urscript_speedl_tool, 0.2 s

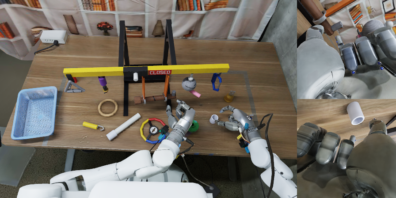R 340 937 437, -51 80 32, -54 -1 -84, 45, tips -59 -133 237, -57 -186 236, -27 -142 137, -6 -144 132, 16 -145 128. L 112 844 457, -42 18 89, 85 -26 45, 35, tips -49 147 227, -49 191 228, -21 153 127, -1 156 123, 20 157 118. Camera 1015, 0 87 50, 100 0 0

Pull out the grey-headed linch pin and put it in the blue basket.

speedl(in_tool([0.000, 0.000, 0.000, 0.00, 0.00, 0.00]), a=5) # right
rq_move(127) # right
set_thumb([0.000, 0.000, 0.000]) # right
set_index([0.000, 0.000, 0.000]) # right
set_middle([0.000, 0.000, 0.000]) # right
set_ring([0.000, 0.000, 0.000]) # right
set_little([0.000, 0.000, 0.000]) # right
speedl(in_tool([0.000, 0.023, 0.014, -0.08, 0.05, 0.14]), a=5) # left
rq_move(154) # left
set_thumb([0.000, 0.000, 0.000]) # left
set_index([0.000, 0.000, 0.000]) # left
set_middle([0.000, 0.000, 0.000]) # left
set_ring([0.000, 0.000, 0.000]) # left
set_little([0.000, 0.000, 0.000]) # left
